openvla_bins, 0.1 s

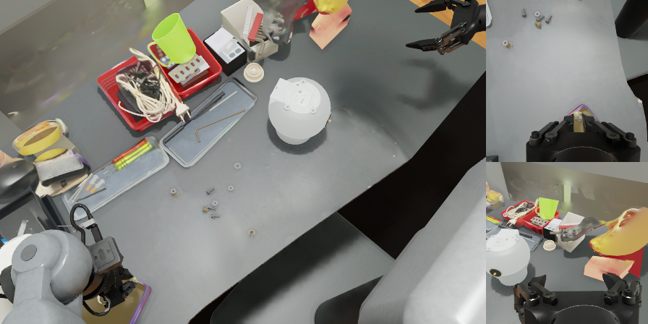R 352 -277 920, -76 -5 65, 33 -89 32, 89. L -214 229 856, 16 29 94, 47 82 -33, 15. Camera 973, 0 -37 -93

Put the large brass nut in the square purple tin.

128 128 128 128 128 128 255 119 137 124 127 126 123 1
